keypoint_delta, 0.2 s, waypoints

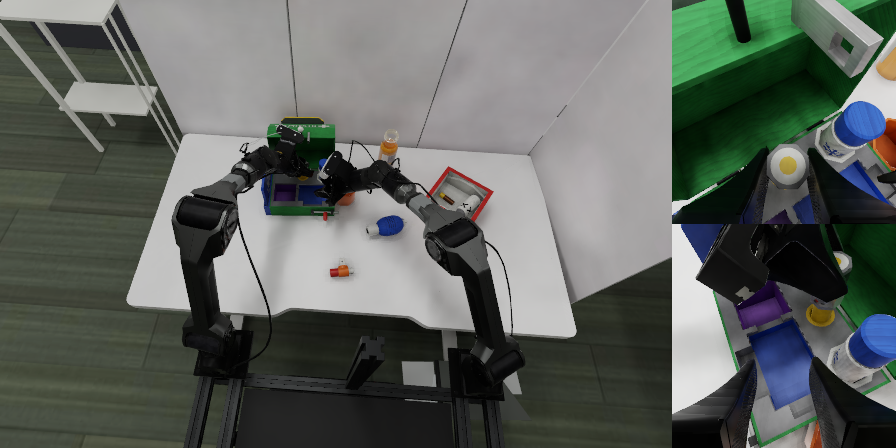R -23 863 587, -71 65 27, 39 5 92, 40. L -85 846 657, 38 74 56, 86 -4 -52, 27. Camera 961, 2 88 48, 100 -2 0

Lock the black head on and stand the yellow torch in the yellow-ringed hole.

R500500500498499496502500504 L500502499476501515521499487
